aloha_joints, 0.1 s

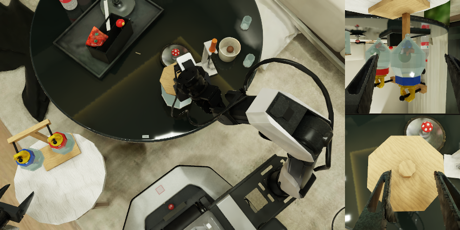R joints 17 111 -54 -15 -20 16, 441 -261 189, 76 -13 -64, -15 -99 2, 44. L joints 16 133 -72 1 -51 -124, 461 338 121, 50 -65 -57, 79 62 0, 78. Camera 167 -18 992, 23 -17 -96, -59 -81 0
[0.278, 2.320, -1.264, 0.022, -0.890, -2.170, 0.77, 0.290, 1.934, -0.939, -0.257, -0.352, 0.281, 0.44]

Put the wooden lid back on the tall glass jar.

[0.278, 2.320, -1.264, 0.022, -0.890, -2.170, 0.77, 0.324, 1.801, -0.969, -0.138, -0.371, 0.296, 0.44]
